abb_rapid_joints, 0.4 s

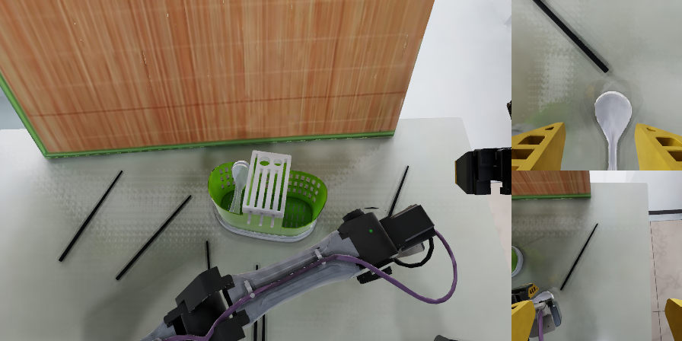R joints -13 77 99 -83 -5 -11, 275 -358 315, 49 -2 -87, -1 -100 1, 93. L joints -69 145 139 -66 -5 9, 217 -204 73, 20 -24 -95, -96 -24 -14, 49. Camera 32 22 849, 44 -2 -90, -5 -100 -1
T_ROB_R: MoveAbsJ [-12.9,76.8,98.8,-83.2,-5.2,-10.9], vmax, fine, tool0;
T_ROB_R: g_MoveTo 93.0;
T_ROB_L: MoveAbsJ [-68.8,145.4,138.6,-65.9,-5.4,9.3], vmax, fine, tool0;
T_ROB_L: g_MoveTo 48.6;

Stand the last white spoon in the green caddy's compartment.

T_ROB_L: MoveAbsJ [-68.7,146.0,139.5,-67.2,-5.4,9.1], vmax, fine, tool0;
T_ROB_L: g_MoveTo 48.5;
